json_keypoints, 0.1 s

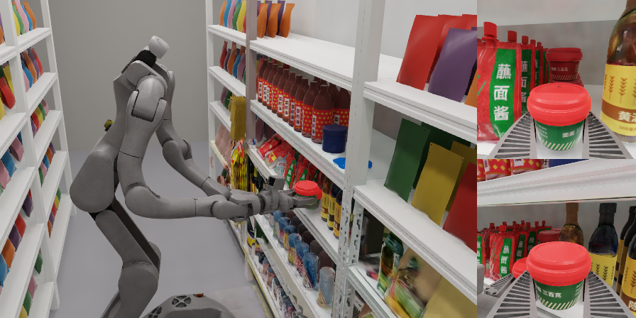R 571 -73 126, 83 53 -15, 54 -84 0, 83. L 626 56 42, 95 26 -16, 26 -97 0, 82. Base. Camera 153 -1653 864, 9 93 -34, 100 -10 0
{"right": {"points": [471.3, -137.7, 144.5, 543.2, -30.3, 125.8, 598.9, -116.7, 126.2]}, "left": {"points": [512.0, 25.2, 61.3, 639.7, 6.9, 42.5, 613.0, 105.5, 42.4]}, "base": [0.0, 0.0, 0.000]}

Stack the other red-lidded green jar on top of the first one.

{"right": {"points": [471.3, -137.7, 144.3, 549.5, -40.0, 125.7, 592.6, -107.0, 126.1]}, "left": {"points": [516.2, 25.1, 60.2, 641.0, 17.2, 41.4, 620.1, 94.7, 41.3]}, "base": [-0.1, 0.1, 0.000]}
